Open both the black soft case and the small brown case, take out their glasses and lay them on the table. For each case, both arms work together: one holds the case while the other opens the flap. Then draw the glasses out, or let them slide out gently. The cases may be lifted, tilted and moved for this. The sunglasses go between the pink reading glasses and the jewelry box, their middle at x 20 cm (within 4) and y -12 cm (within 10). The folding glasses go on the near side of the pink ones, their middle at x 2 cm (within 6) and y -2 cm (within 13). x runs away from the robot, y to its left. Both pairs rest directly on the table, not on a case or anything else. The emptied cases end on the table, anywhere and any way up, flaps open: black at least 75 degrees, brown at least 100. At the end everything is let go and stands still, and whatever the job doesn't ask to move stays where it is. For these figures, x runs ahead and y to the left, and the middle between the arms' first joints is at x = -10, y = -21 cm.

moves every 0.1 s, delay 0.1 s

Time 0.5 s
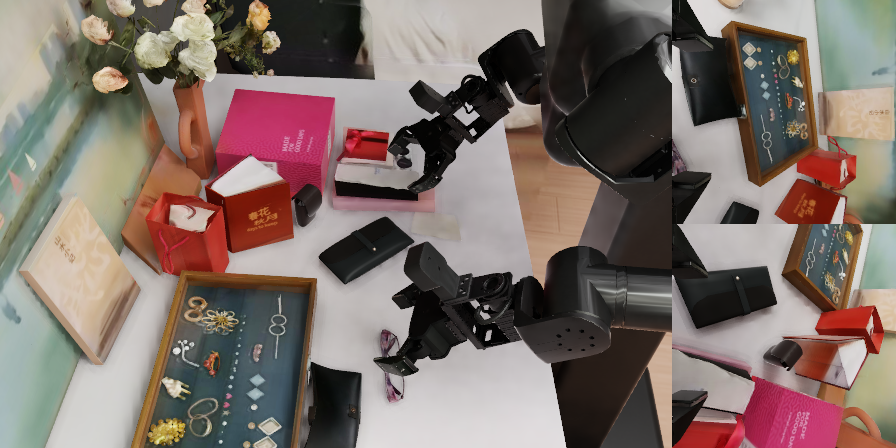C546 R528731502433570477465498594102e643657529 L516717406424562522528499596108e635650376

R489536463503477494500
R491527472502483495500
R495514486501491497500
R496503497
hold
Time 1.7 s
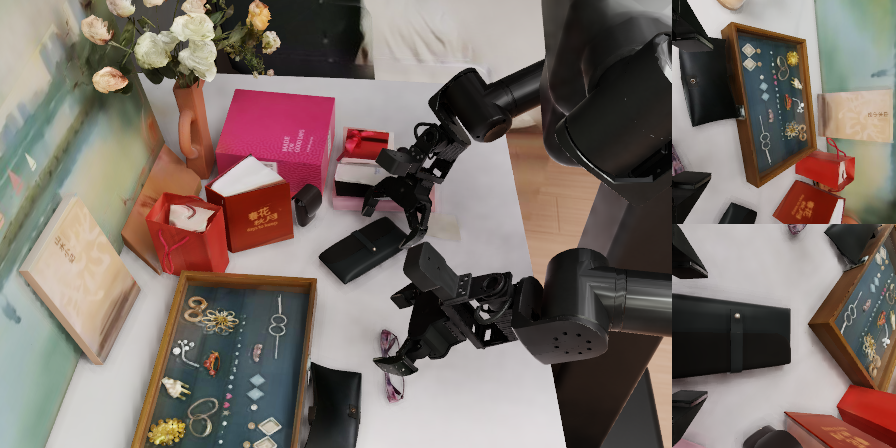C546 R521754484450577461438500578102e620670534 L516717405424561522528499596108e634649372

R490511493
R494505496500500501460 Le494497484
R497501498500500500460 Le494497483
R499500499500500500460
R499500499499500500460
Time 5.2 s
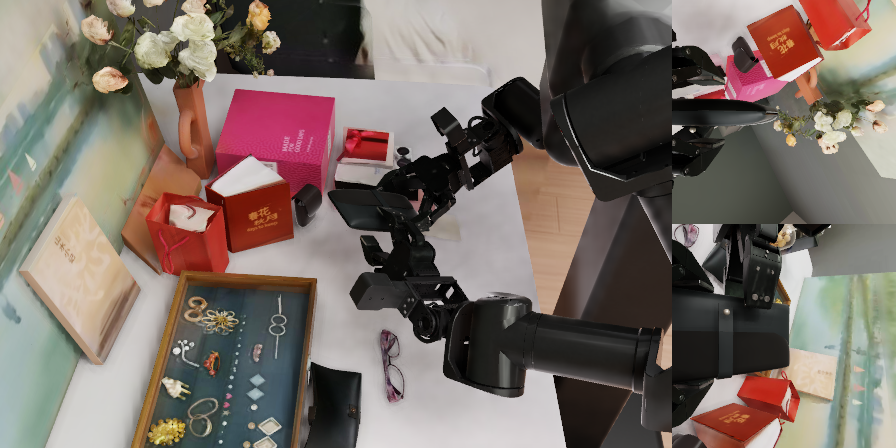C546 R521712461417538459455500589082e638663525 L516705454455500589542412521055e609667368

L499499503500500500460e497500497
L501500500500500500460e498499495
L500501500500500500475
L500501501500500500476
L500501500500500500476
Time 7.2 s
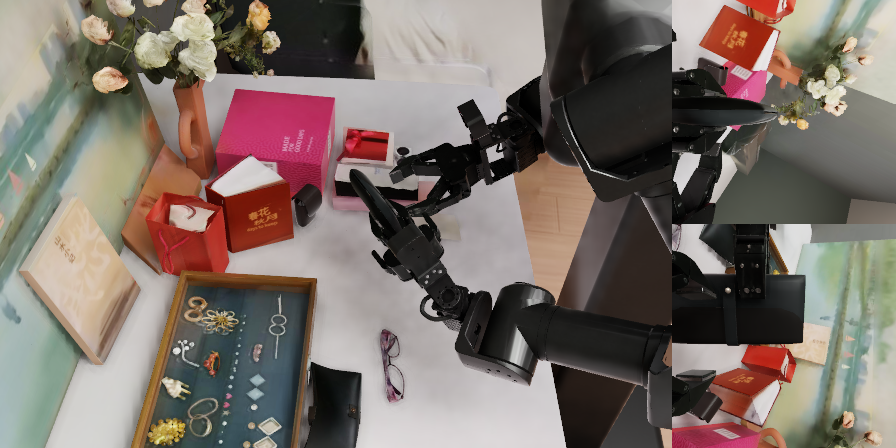C546 R525709469408533477473491596071e645657525 L520701456455500589580457541025e612665366

R497502499 L502499500
hold
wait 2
R498500500499499501500
R497500500
R497502501
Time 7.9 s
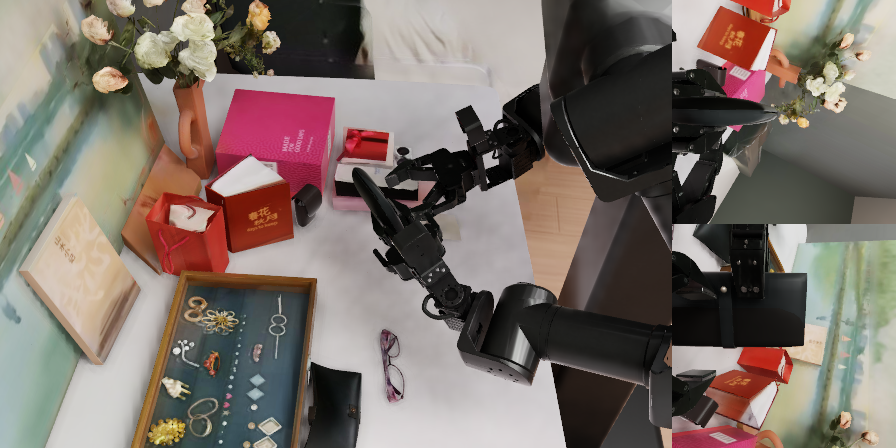C546 R524709469408531476472491596071e644659524 L520700456455500589581458541025e612665366

R497502500
R497502500
R497502499e494503505
R500500500
R500500500
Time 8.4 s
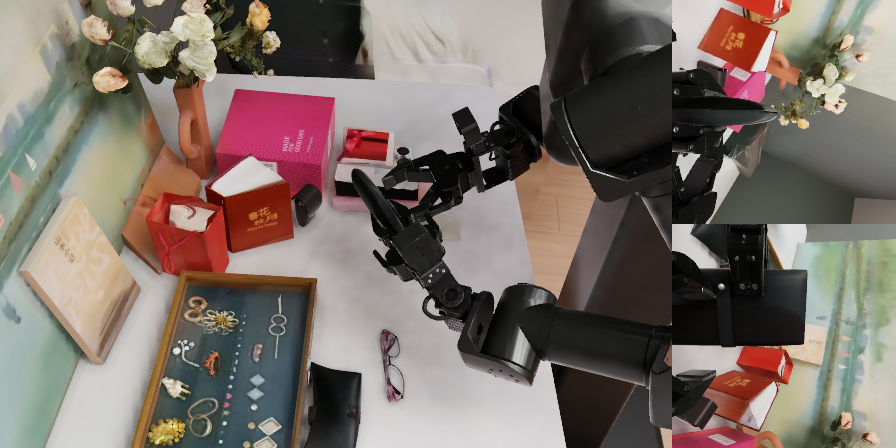C546 R523710468408531476472491596071e642660525 L520701455454500589581458542025e612665366

hold
hold
R497501505
R494501510
R492500515
R491500519
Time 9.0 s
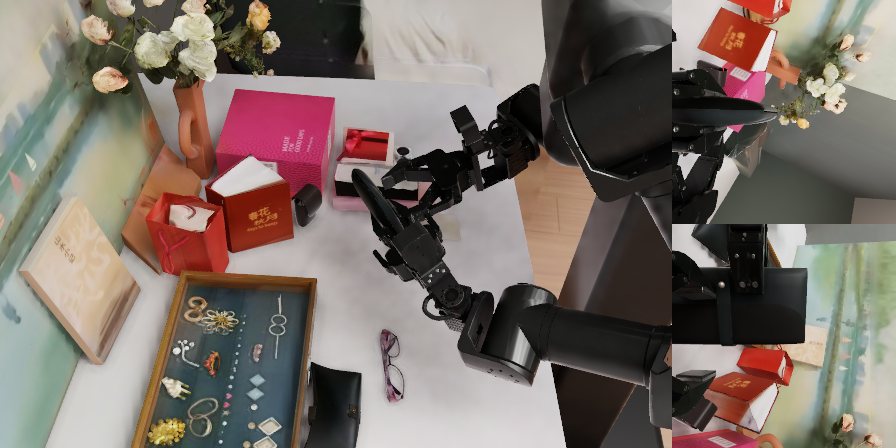C546 R522710470409532475471492595072e641660527 L520701455454500589581458542025e612665366

R490499524500499500500
R488498530500498500500
R484499535500496500500
R484500530498493499500
R483501522498492499500
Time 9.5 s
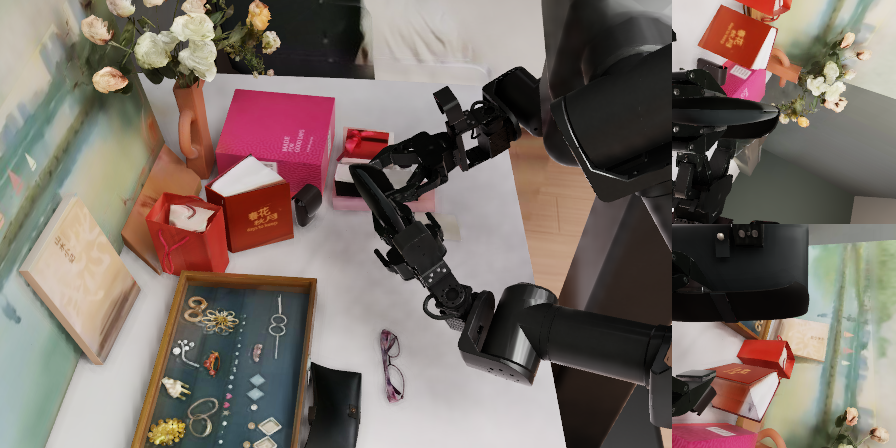C546 R517710480411532468465496594071e638659534 L521701456455500589581458541025e612665366

R481503517498492500500
R478506510498492499500
R477508506498493499500
R485504504499496500500
R488504501499497500500
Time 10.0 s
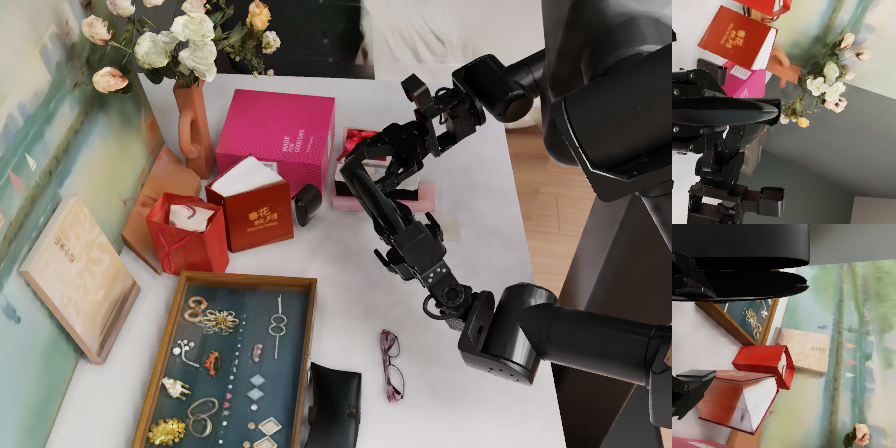C546 R508712485417532454452502588071e629663541 L520701456455500589581458541025e612665366

R488505498499496499500
R488505497499497500500
R491503498499498500500
R493503498
R494503497499499500500
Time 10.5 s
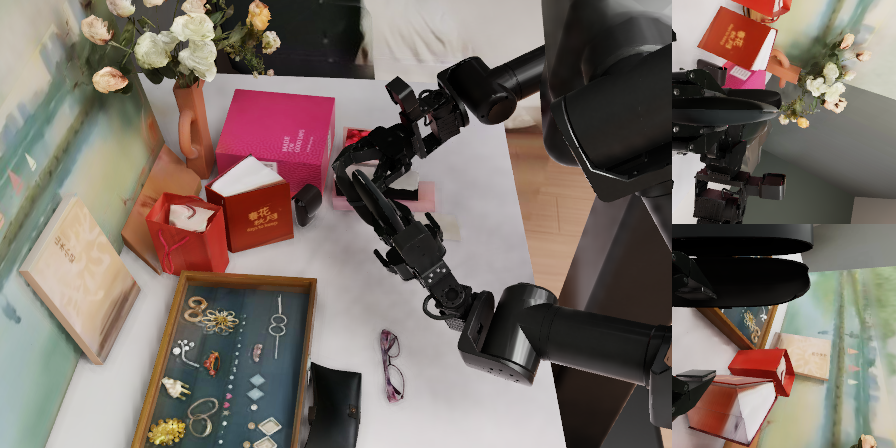C546 R503714484420532449447503585071e623665541 L520701456454500589581458541025e612665366

R494503496499498500500
R494502496
R494502497499499499500
R496502497
R498501499
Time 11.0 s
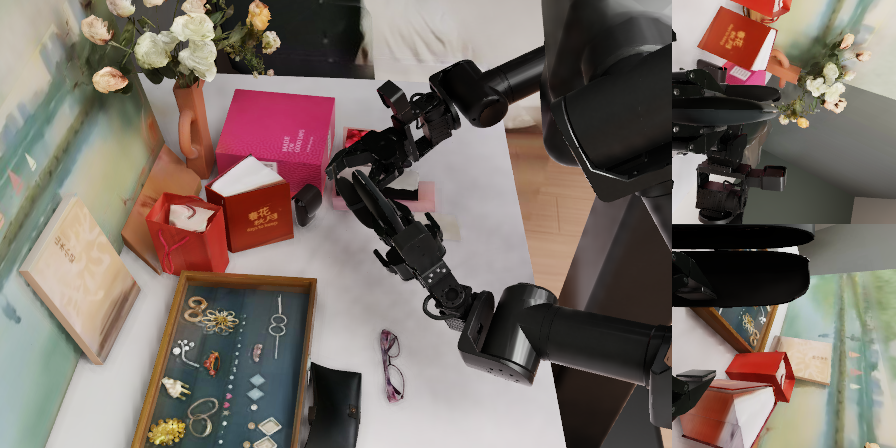C546 R500716482421532447445505584071e621667540 L520701456454500589581458541025e612665366

hold
hold
hold
R515493509
R529485518
R536483524
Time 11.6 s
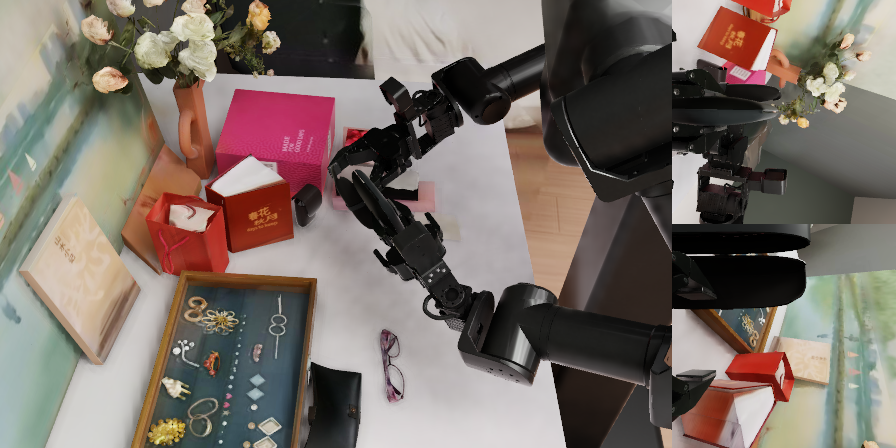C546 R506712485421531447446505584071e623664543 L520701456454500589581458541025e612665366

R537483524
R511501521509494492486 L500502497498502507490
R485520517518489484486 L501504494496505515490
R467517517521487484490 L500507490493507525490
R466516514520487484500 L499509487491509532490
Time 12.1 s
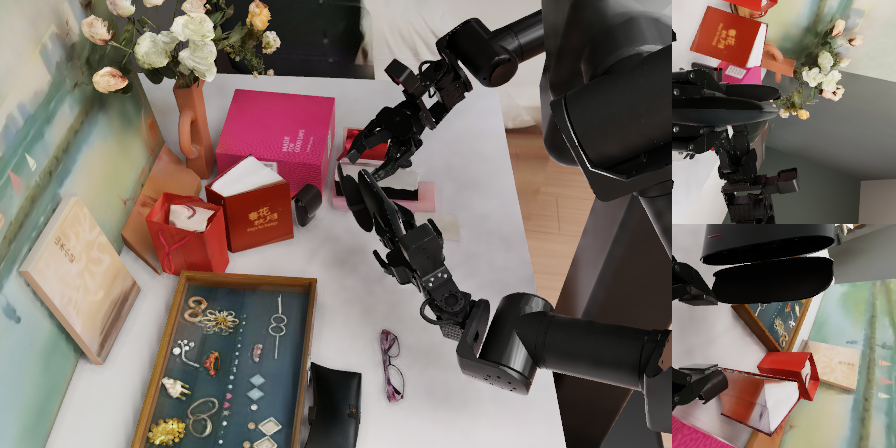C546 R509718496438557447436501577057e618656555 L522701454462496592591479537025e608667366

R465516514520487485500 L498511485491509534490
R464517515520487485500 L497511485491509534490
R463518515521487484500 L497512485490509534490
R462517514521487485500 L496512485490509534490
R469511510516490489500 L495515485491509534490
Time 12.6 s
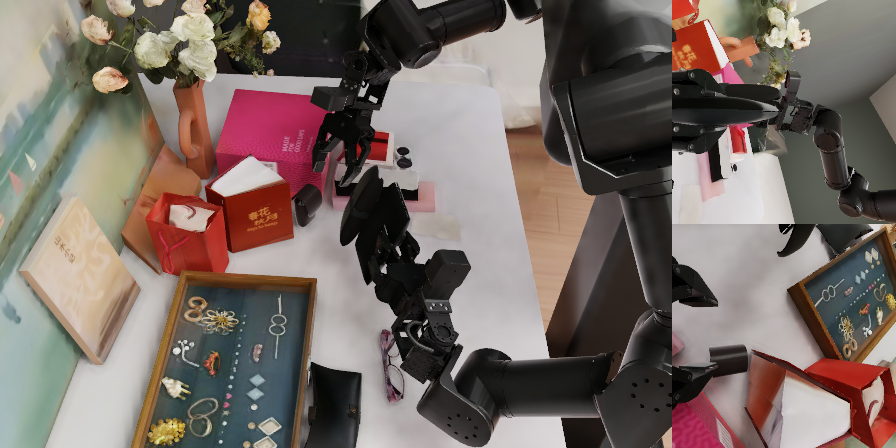C546 R495730503473589464420500559057e584659559 L524707447484496599588545516025e592673369

R477508508511493492500 L494518486491509534490
R489505504506496496500 L493521486491509534490
R495500502 L491523485492508534490
L487524485494507534490
L496534481490512542490e480482458
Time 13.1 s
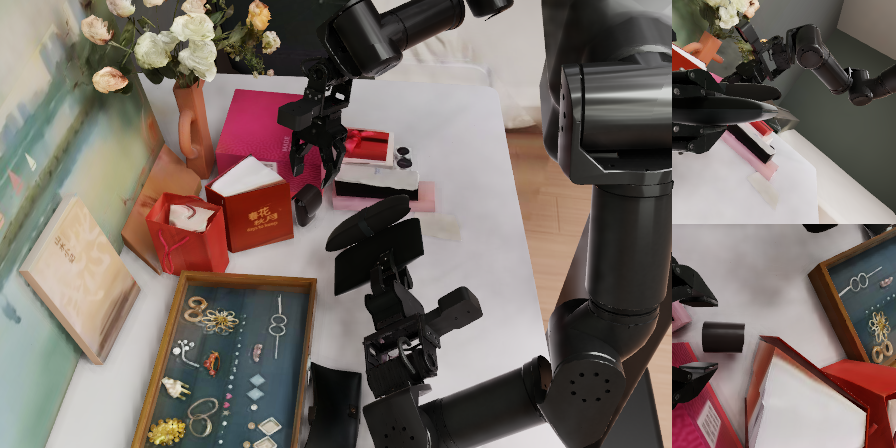C546 R489732505482594471416500554057e568656556 L523717443499507600556583495025e575675371

L498542478487514547490e486479455
L500547475485517553490e491478455
L503546479483519547490e496483466
L507540488482519536490e500489479
L508529500483512518490e504498495
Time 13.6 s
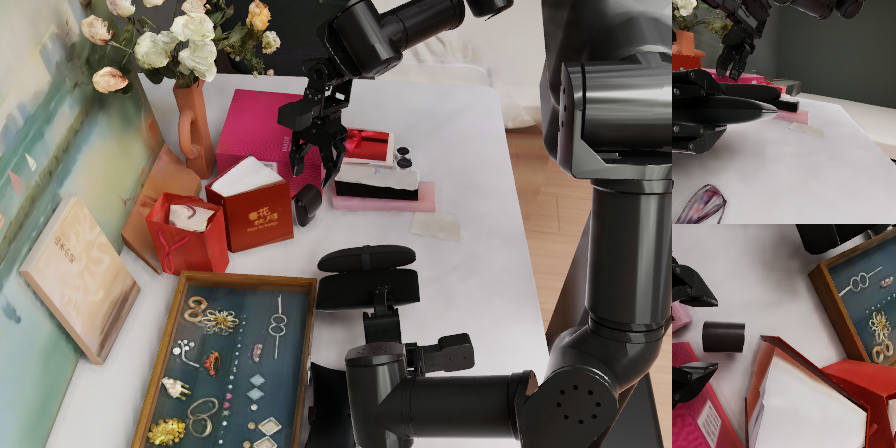C546 R489732505482594472416500554057e568656556 L521738436506535594502594465025e572671361

L506519507485503505490
L503510507487500501490
L501502506488500501490
L499498506489500501490
L500496507490500501490
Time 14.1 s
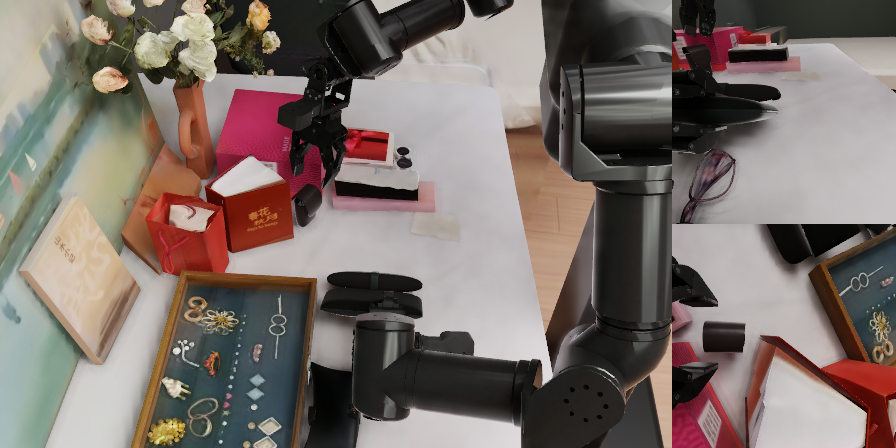C546 R489732505482594472416500554057e568656556 L523744438507559581496581441025e575672363

L500496503492499501490e503500499
L500495500494499501490e501497493
L502498492496501500490
L502495490
L500495487501500500490
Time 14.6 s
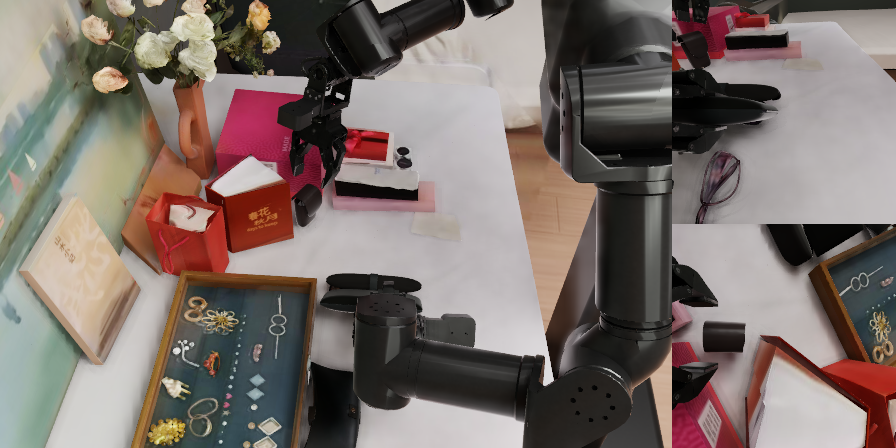C546 R489732505482594472416500554057e568656556 L523742437506566574495575434025e576671361

L499493487e497490482
L500489487504500500490e496487479
L501487486505501499490
L502478493507500499490
L500470498509500499490
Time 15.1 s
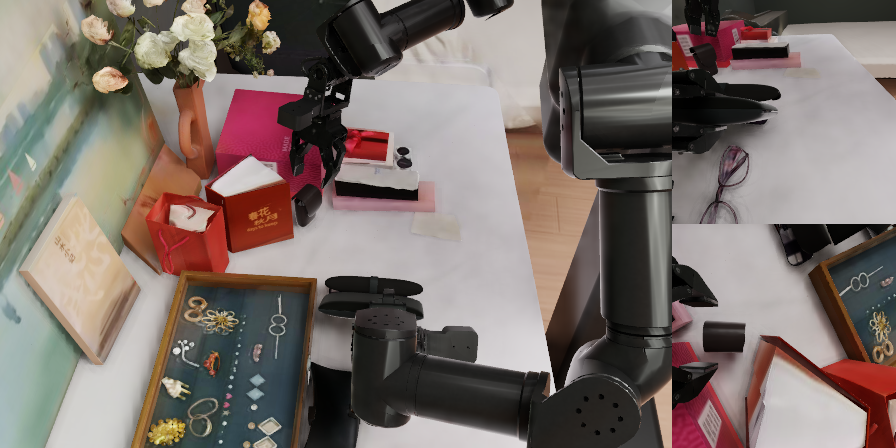C546 R489732505482594472416500554057e568656556 L522736431506561579496579439025e575667355

L501481500506500500490e499492489
L500496499e498495493
L504501500
L503500501
hold
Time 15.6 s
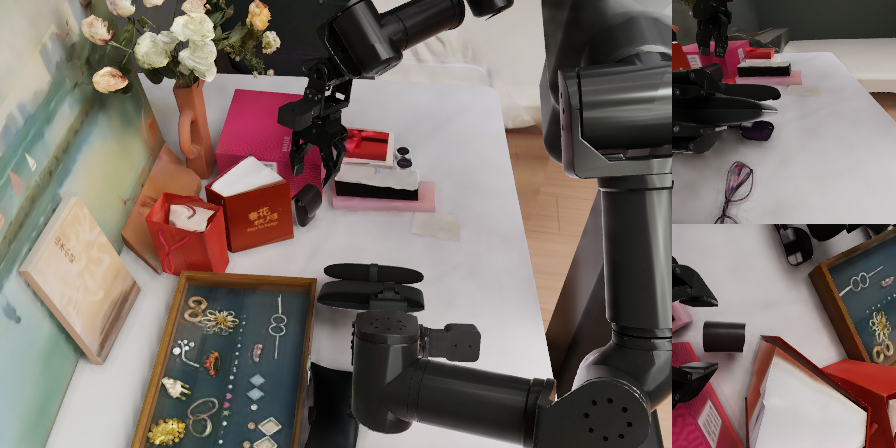C546 R489732505482594472416500554057e567657555 L522730431506556583496583444025e577665351

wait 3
R497512496500501500500 L515501508501500499490
R494523493500502500500 L530502516502499499490
R496526489 L549504525504498499490
R496524490499502499500 L560505529504498500490
R497520492 L566505531505498499490
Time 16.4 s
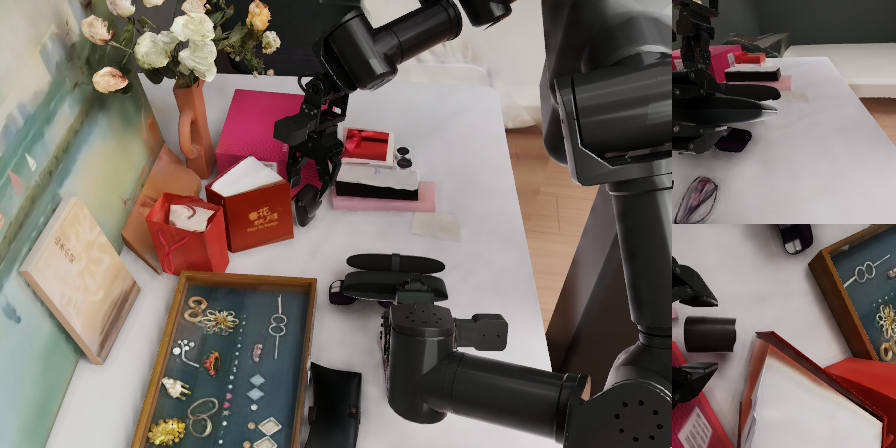C546 R486741503481594472417500556057e566660551 L538731440503553585496585447025e589664352

R498516494 L566504531505498498490
R499509496500500500460 L563505530505498498490e539489504
R500503497500500500460 L560505530505498498490e534489505
R500500498500500500460 L545515523505499498490
R500500498500500500465 L529522518505499498490
